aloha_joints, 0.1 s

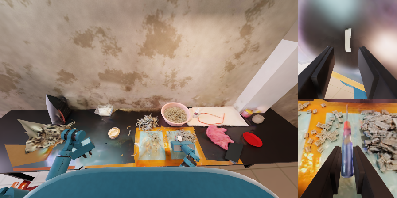R joints 99 -92 44 89 -24 -68 -133, 450 -226 60, 64 2 -76, 5 -100 1, 14. L joints -90 -90 96 -110 0 110 -42, 359 460 40, 1 0 -100, 59 -81 0, 29. Torso joints 345. Base. Camera 58 2 857, 76 0 -65, 0 -100 0
[-1.573, -1.577, 1.676, -1.917, 0.007, 1.913, -0.731, 0.41, 1.720, -1.609, 0.776, 1.548, -0.423, -1.180, -2.314, 0.20, 0.345, 0.000, 0.000, 0.000]

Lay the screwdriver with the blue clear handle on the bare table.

[-1.573, -1.577, 1.679, -1.916, 0.008, 1.915, -0.731, 0.42, 1.720, -1.609, 0.776, 1.548, -0.423, -1.180, -2.314, 0.00, 0.345, 0.000, 0.000, 0.000]
